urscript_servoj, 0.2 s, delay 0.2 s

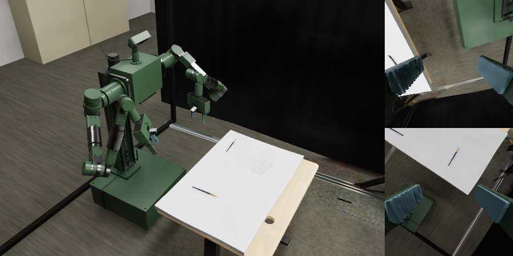R joints 165 -47 -105 -115 90 132 28, 471 -375 279, 37 22 -90, 52 -85 1, 86. L joints -143 -87 157 -122 -65 124 4, 420 135 139, 0 0 -100, -96 29 0, 86. Torso joints 562. Base. Head 0 50. Camera 1301 -1402 1280, -42 71 -56, 86 51 0
servoj([2.8868, -0.8200, -1.8339, -2.0039, 1.5703, 2.2997, 0.4820]) # right
rq_move(0) # right
servoj([-2.5014, -1.5166, 2.7399, -2.1247, -1.1310, 2.1594, 0.0630]) # left
rq_move(1) # left
set_torso([0.562])
set_base([0.000, 0.000, 0.0000])
set_head([-0.0001, 0.8778])

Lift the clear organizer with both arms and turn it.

rq_move(2) # right
set_base([0.019, -0.006, 0.0000])
set_head([-0.0001, 0.8762])
